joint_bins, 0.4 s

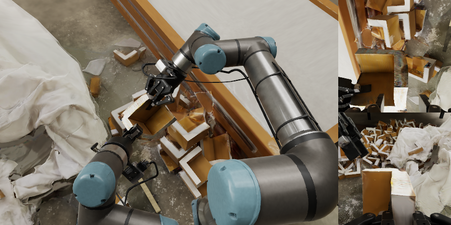R joints 58 -93 103 -74 -47 54, 476 -154 522, 9 75 -66, 99 -10 1, 21. L joints 38 -115 130 -150 -84 -52, 407 -34 546, 51 -49 -70, 11 85 -52, 55. Camera 57 83 1257, 40 -32 -86, -62 -78 0

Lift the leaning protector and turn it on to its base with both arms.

128 128 128 128 128 128 1 130 142 128 114 127 129 162
